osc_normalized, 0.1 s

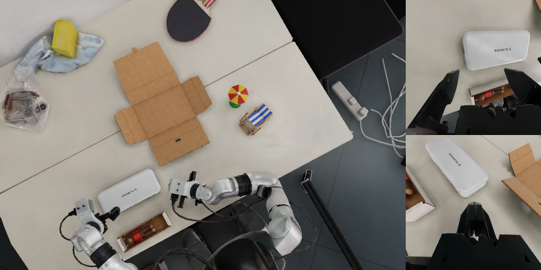R 285 76 52, 53 57 -63, 73 -68 0, 0. L 308 299 84, 22 -32 -92, -10 -95 31, 81. Camera 223 -8 1354, 12 -7 -99, -50 -87 0

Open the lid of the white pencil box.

[0.000, 0.000, 0.000, 0.000, 0.000, 0.000, 1.00, 0.000, 0.000, 0.000, 0.000, 0.000, 0.000, -1.00]
